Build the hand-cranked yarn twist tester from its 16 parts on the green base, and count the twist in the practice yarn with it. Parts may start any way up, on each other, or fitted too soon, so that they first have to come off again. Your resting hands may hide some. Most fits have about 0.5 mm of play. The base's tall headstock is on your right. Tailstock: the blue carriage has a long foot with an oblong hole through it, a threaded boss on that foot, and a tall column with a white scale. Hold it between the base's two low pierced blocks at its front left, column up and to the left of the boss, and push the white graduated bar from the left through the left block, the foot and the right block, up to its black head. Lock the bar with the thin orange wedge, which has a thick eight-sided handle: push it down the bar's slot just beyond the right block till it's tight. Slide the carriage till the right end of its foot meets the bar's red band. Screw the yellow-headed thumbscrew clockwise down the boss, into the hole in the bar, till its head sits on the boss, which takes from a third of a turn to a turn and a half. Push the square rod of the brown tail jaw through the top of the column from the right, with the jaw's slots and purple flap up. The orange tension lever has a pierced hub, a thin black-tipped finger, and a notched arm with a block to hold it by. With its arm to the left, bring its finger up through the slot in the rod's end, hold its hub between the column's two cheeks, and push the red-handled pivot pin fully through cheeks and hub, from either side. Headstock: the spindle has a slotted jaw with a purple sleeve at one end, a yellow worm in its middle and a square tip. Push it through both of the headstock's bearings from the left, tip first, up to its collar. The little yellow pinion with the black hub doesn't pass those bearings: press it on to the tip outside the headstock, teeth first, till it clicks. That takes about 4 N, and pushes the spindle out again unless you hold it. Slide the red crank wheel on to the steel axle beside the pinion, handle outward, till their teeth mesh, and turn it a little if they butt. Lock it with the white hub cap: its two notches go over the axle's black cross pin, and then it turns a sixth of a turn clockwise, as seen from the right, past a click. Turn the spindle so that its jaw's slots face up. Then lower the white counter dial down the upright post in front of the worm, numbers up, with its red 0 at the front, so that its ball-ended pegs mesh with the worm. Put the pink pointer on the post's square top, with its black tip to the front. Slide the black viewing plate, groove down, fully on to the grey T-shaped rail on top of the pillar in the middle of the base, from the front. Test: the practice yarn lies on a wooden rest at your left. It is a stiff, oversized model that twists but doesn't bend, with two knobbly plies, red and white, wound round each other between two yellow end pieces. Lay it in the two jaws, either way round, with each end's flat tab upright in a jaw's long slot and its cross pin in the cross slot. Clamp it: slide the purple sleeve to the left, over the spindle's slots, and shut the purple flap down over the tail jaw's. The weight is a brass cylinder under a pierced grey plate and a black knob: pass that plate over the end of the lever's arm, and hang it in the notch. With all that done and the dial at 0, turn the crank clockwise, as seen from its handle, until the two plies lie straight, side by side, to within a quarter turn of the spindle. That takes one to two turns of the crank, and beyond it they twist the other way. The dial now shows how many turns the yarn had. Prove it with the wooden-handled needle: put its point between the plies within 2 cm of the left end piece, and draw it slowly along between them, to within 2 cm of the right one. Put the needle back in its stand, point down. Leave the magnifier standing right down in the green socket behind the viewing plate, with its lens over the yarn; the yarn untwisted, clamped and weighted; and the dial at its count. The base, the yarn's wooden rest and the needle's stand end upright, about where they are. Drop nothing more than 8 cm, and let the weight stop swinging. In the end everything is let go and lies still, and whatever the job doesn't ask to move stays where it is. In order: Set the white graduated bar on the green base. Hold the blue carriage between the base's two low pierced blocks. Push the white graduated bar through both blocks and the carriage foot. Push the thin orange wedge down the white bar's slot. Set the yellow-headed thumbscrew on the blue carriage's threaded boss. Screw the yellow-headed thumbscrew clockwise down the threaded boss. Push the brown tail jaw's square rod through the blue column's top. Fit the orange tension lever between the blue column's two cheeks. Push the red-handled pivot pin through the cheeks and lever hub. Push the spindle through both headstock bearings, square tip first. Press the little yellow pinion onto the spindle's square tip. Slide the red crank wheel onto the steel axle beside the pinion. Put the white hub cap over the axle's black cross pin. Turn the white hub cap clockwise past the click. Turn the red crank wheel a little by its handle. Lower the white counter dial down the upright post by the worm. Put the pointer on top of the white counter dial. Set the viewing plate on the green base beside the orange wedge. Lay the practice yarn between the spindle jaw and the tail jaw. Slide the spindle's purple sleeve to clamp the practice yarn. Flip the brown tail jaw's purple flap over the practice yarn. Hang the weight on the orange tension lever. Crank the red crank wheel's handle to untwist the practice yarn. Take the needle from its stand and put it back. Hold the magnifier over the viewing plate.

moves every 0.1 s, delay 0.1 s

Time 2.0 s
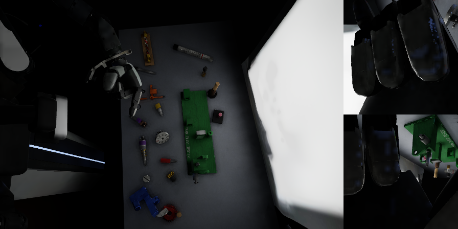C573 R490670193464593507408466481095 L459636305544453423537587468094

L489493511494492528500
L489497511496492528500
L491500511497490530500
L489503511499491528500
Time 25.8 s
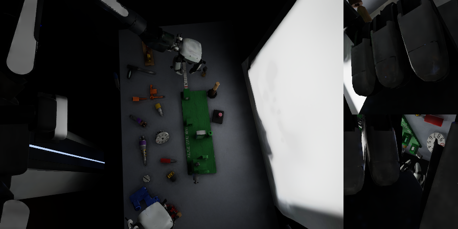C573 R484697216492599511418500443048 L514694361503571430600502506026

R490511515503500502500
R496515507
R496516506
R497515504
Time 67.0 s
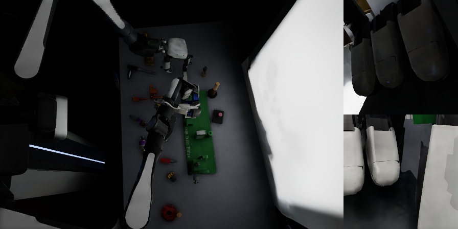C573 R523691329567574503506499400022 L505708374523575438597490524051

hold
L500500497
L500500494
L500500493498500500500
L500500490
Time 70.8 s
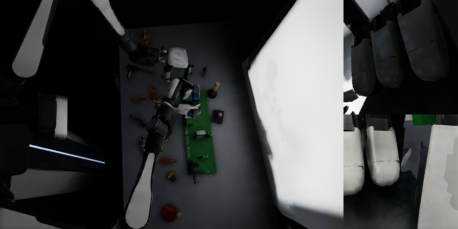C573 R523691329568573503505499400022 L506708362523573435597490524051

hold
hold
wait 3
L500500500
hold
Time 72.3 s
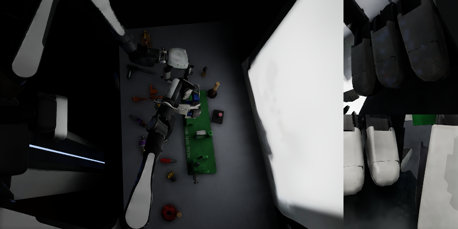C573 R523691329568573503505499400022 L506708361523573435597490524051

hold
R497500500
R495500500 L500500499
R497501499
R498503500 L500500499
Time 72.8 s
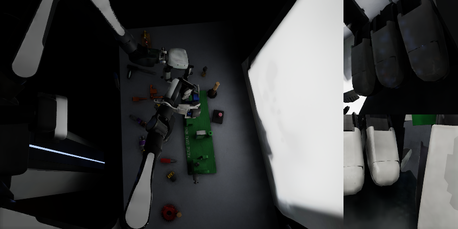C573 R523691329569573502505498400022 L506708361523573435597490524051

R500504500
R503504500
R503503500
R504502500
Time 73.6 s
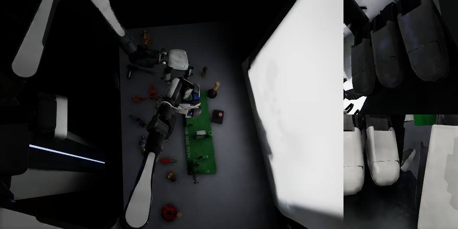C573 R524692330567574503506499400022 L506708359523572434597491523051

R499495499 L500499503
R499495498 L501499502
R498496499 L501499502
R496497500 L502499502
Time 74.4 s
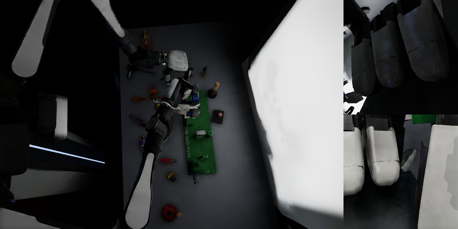C573 R523691329568573502505498400022 L505709359522572434597491523051

R504500500 L501498501
L501498500
L501499500
L501499499
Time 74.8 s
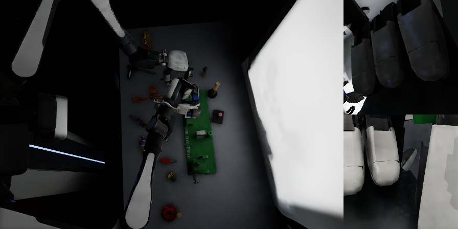C573 R523691329568573503506499400022 L505709359523572435597491524051

L501499499
L501499498
L501499498
L501499498
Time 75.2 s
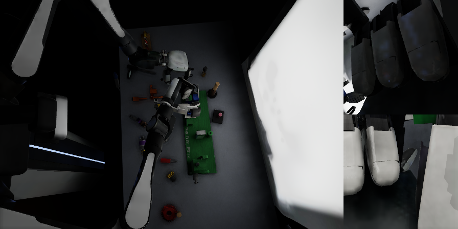C573 R523691329568573503506499400022 L505709359523573435597491524051

L501499497
L501499497
L501499497
L501499497
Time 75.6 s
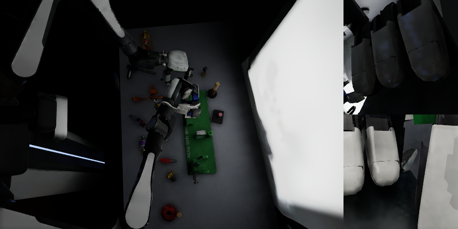C573 R523691329568574503506499400022 L505709359523573435597491524051

L501499497
L501499497
L501499497
L500500497
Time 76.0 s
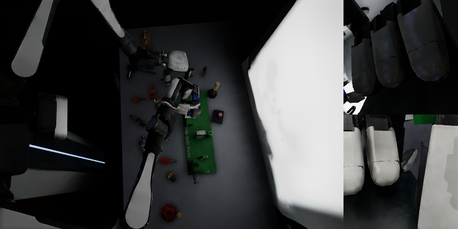C573 R523691329568574503506499400022 L505708358523573435597491524051

L500500497
L500500498
L499501502
L499501505
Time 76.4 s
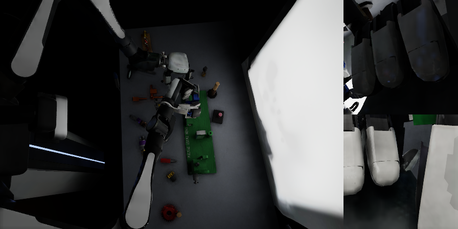C573 R523691329567574503505499400022 L506708356523572434597490523051

L499501505
L500500504
L500500504
L500500503
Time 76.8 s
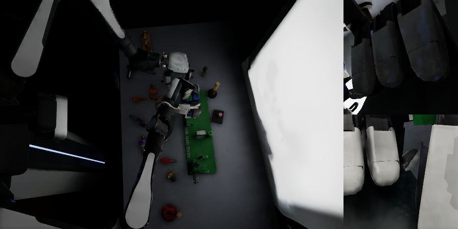C573 R523691329568574503505499400022 L506708356523572434597491523051

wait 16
L500500497499501500500
L500500494
L500500495498501500500
L500500493
L500501493498501500500
L500501492
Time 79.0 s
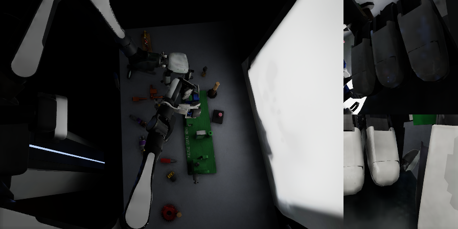C573 R523691329568574503505499400022 L506708355522571433597491523051

L501501491498502500500
L501501489498502500500
L500501488497502500500
L500501486497503499500
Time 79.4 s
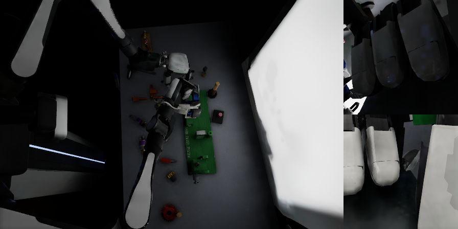C573 R523691329568574503505499400022 L506708355522570432597491523051

L499502488497502500500
L499502490
L499501493
L499501494
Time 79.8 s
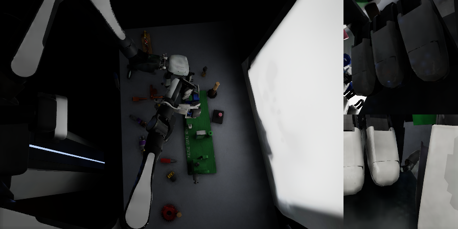C573 R523691329568574503505499400022 L506708352521568430597491521051

L499501495
L499501495
L499501495
L499501496
L499500497
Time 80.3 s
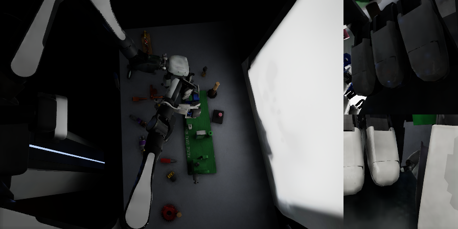C573 R523691329568574503505499400022 L506709352521568430597491521051

L499500497
L499500497
L499500498
L499500498
L500500498
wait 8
L499501512
L498501526
L500479531501498498540
L504457535503494496540
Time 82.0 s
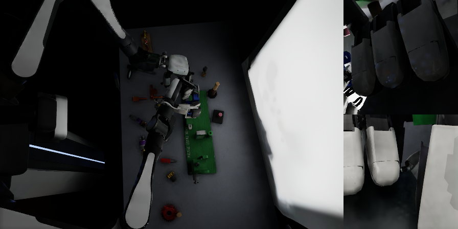C573 R523691329568574503505499400022 L505709352519565426598494519055

L491459532497487504533
L474474527491481515520
L459492516487480522512
L456498504485482523508
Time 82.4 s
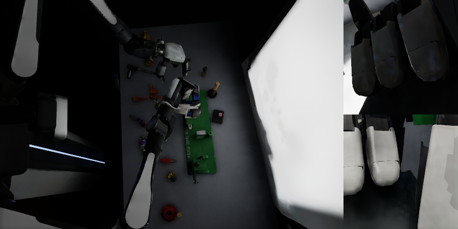C573 R523691329568574503505499400022 L498699358523560423593509535085

L458499497484483522506
L459498492483483521505
L462494488482483520500
L464492484482483520500
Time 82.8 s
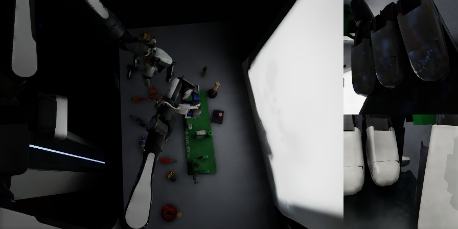C573 R523691329568574503505499400022 L480700351523544413575549544088

L468487480481483519500
L472483477479483518500
L478479476479483517500
L482476476479483516500
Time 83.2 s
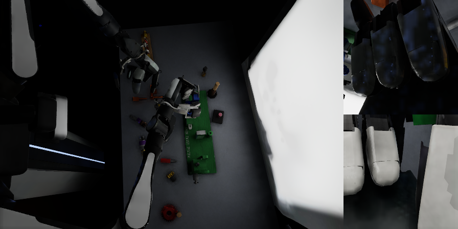C573 R523691329568574503505499400022 L465694337535519408545583534089

L488472476478483515500
L492471476478484514500
L499469478478483513500
L503468480477482513500
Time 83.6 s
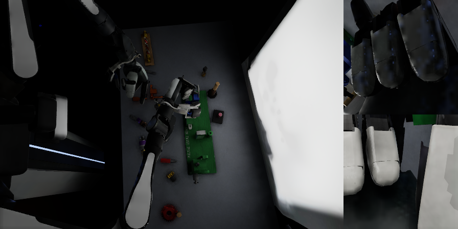C573 R523691329568574503505499400022 L461684325550500413523597513089

L508470486477482512500
L513473490477482511500
L517484496477481512500
L519494500477481513500
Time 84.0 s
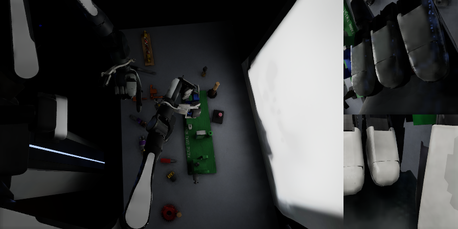C573 R523691329568574503505499400022 L464670316573480434504597475089

L513503505488488508500
L506506507499496502500
L504505508503498500500
L506504509504498499500
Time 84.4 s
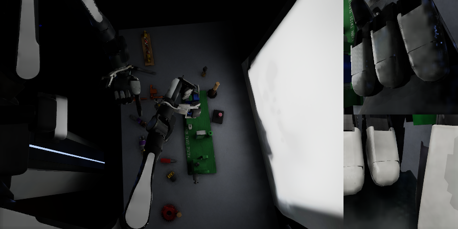C573 R523691329568574503505499400022 L465670315579478443499593462089

L506504509504498499500
L505504508504498499500
L504503507503499499500
L502501504
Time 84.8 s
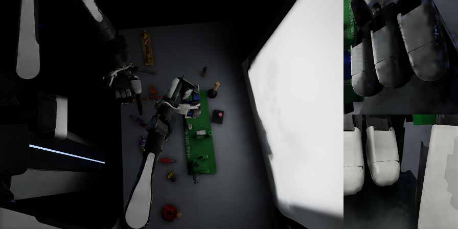C573 R523691329568574503505499400022 L466670316580479444499593464089

L502501502
hold
hold
hold
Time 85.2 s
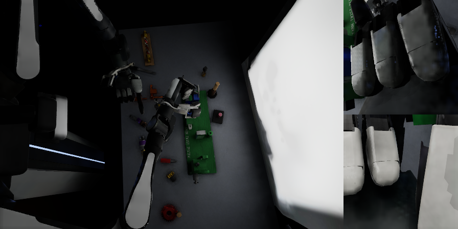C573 R523691329568574503505499400022 L467671317580479444500594465089

hold
R500500500500500500527
R500500500500500500527
R499500500500500500518
R499502499500499501512
R499503499500499501508
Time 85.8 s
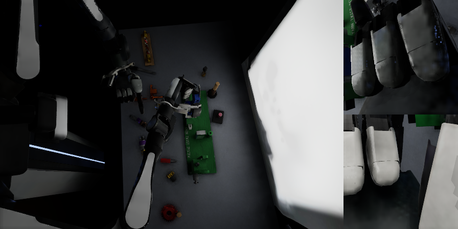C573 R524690330569573504506499400036 L467671317580479444500594465089

R500503498499500500506
R500502499499501500505
R499501500500500501505
R499500501500499500505
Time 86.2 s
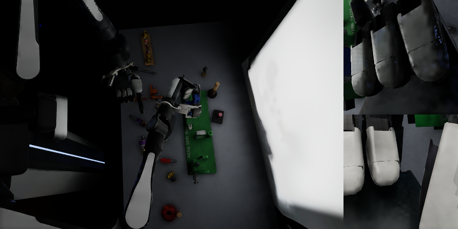C573 R524690329569573503505499400038 L467671317580479444500594465089

hold
hold
hold
hold
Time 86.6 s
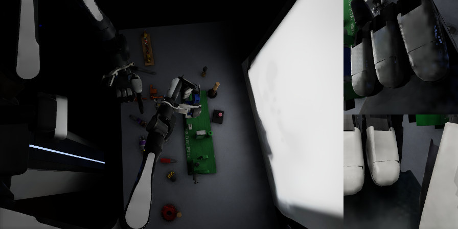C573 R524690330569573504506499400039 L467671317580479444500594465089

R494488500 L495509506493493509460
R488476500 L490519512487486519460
R486459495 L485524513484483524461
R488447489 L485522511483483524478
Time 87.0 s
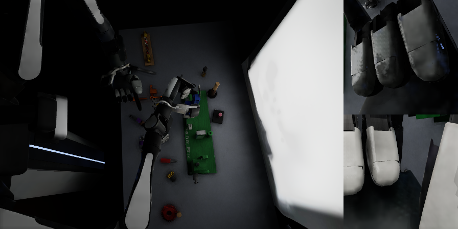C573 R521687328568574501505497400039 L465675320589487456491589455058

R501442471 L487519510483483523490
R513440457503501499500 L488518509483483523500
R516460465502502498500 L488517509483483523500
R514480479501503497500 L488516508483483522500
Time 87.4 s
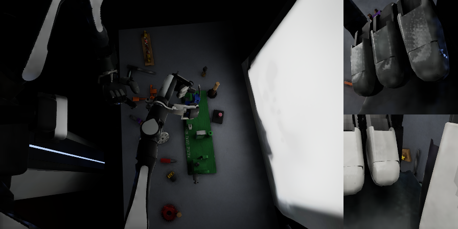C573 R519668321567574504508499400039 L461682325597511480478571433042

R505495492 L489515508484483522500
L490515508484483522500
L490514508483483522500
L490514508483483522500
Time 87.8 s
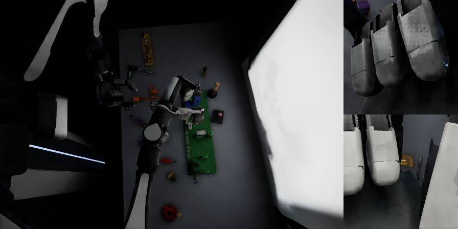C573 R522665317569572503505499400039 L458688329592539498478546414042

L490514507484483522500
L491513507484482522500
L492513507484482522500
L492513507484483521500
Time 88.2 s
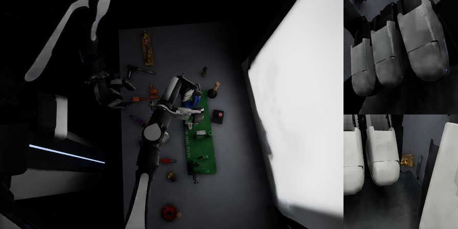C573 R522665317569572503505499400039 L455695333574567507491520403042

L494518507485484520500
L495523507486484519500
L498514504492491510500
L500504501497497502500
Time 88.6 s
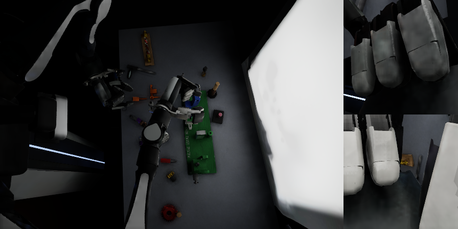C573 R522665317569572503505499400039 L452702336551586506509501400042

L500500500
hold
hold
hold
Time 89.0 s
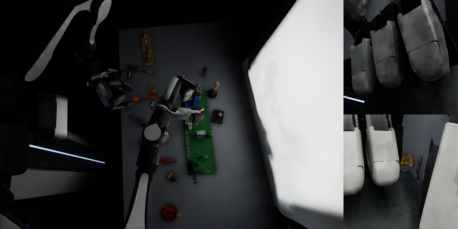C573 R522665317569572503505499400039 L453703336550586505511499401042

hold
L502506500500500500491
L503511500500500500491
L504512500500500500494
L502509500
L502507500
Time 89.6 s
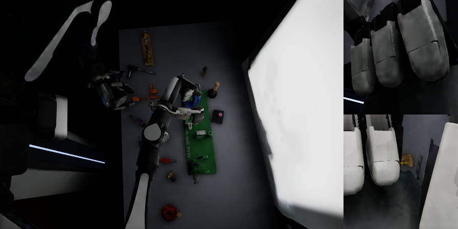C573 R522665317569572503505499400039 L453706336550586504511499401035

L502507500
L503508500
L502508500
L502508501
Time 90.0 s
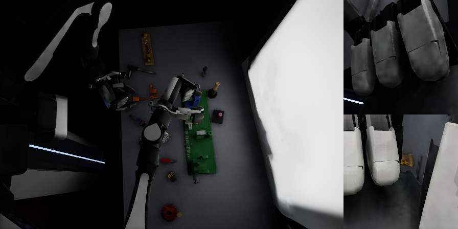C573 R522665317569572503505499400039 L454708336551586504511499401035

L502507500
L502504500
hold
hold
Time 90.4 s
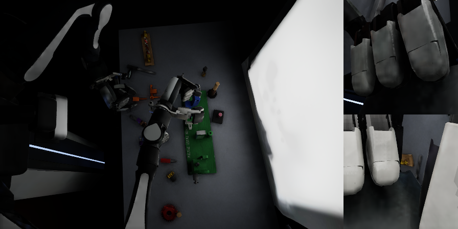C573 R522665317569572503505499400039 L455710336551586504511499401035

hold
L501503501
L501505501
L501506500
L501506500
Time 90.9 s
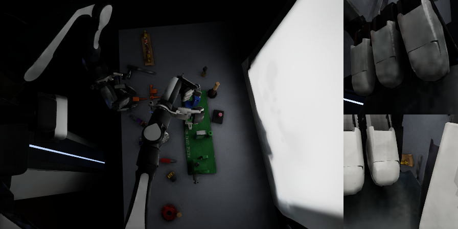C573 R522665317569572503505499400039 L455711336550586505511499401035

L500504500
hold
hold
hold
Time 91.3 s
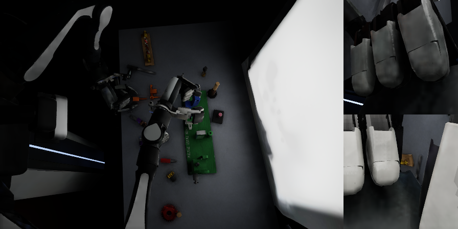C573 R522665317569572503505499400039 L455712336551586504511499401035

L500501500500500500467
L500501500500500500467
L500500500500500500481
L500499500500500500488
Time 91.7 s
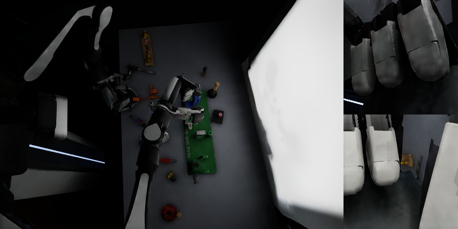C573 R522665317569572503505499400039 L455713336550586505511499401016

L500499500500500500488
L500499500500500500488
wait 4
R501473506505500496540 L500486500
R501445512509500492540 L500473500
R500427513512499490540 L512457489499502496490
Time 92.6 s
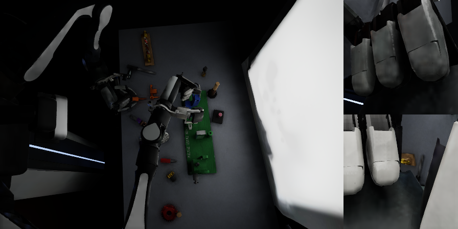C573 R521661318570571505506502400056 L455710336550587505511499401016

R499421511513500489530 L523449479499503491490
R497422505513501489520 L526452466504510483490
R495423503514500489512 L522460460509517477490
R492424500514500490508 L515470460512519476490
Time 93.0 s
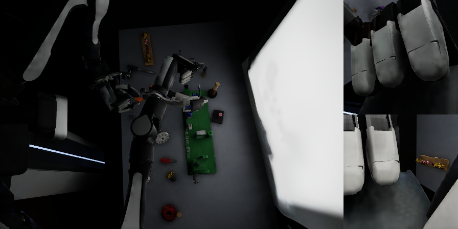C573 R520633322580558516508517402085 L463693327564577502501502400016

R491425496514501490506 L512473462512518476490
R487424492515501490505 L508475464512518476490
R485425489515501490500 L506476465512518475490
R483426485515501490500 L503479467512517474490
